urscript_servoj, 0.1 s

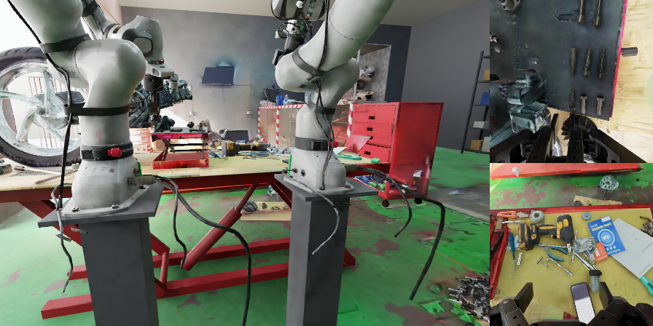R joints -6 -62 -5 -160 0 124 -9, 349 -352 384, 46 1 -89, -1 -100 -2, 90. L joints -33 -41 21 -170 37 144 48, 361 219 209, 33 4 -94, -95 1 -33, 18. Camera -685 87 233, 95 -22 -22, -23 -97 0
servoj([-0.0972, -1.0879, -0.0863, -2.7970, 0.0079, 2.1682, -0.1496]) # right
rq_move(0) # right
servoj([-0.5676, -0.7142, 0.3678, -2.9606, 0.6469, 2.5047, 0.8383]) # left
rq_move(203) # left

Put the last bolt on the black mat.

servoj([-0.7072, -0.8435, 0.3653, -2.8027, 0.3951, 2.0783, 0.8940]) # left
rq_move(84) # left
